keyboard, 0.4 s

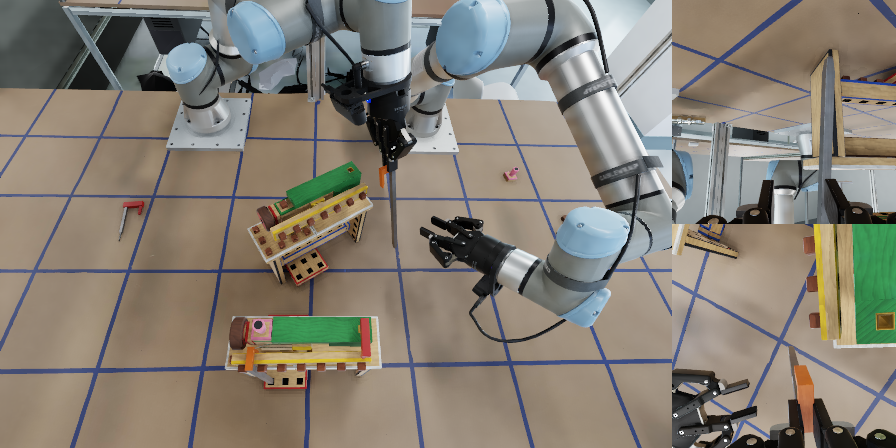R 129 482 419, 19 95 -24, -45 30 84, 11. L 241 611 349, -63 38 68, -73 2 -69, 37. Camera 809, 4 87 50, 100 -4 0

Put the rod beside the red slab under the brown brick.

R> a9 r9 s6 i1 e4 x11 L> d19 f4 w14 k1 q2 l3 z28
